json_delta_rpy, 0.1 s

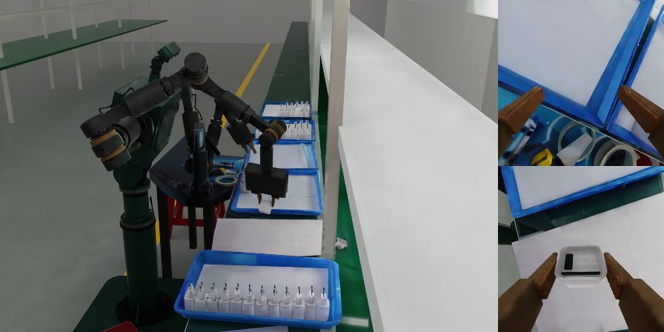R 478 -208 107, -2 38 -93, 97 -20 -10, 39. L 356 431 81, 50 3 -86, 51 -82 27, 72. Camera 591 -1836 836, -10 93 -34, 99 11 0

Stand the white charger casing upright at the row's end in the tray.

{"right": {"position": {"x": -0.3, "y": 3.7, "z": -0.9}, "rotation": {"roll": 0.8, "pitch": -0.2, "yaw": 0.2}, "grip": 0.39}}
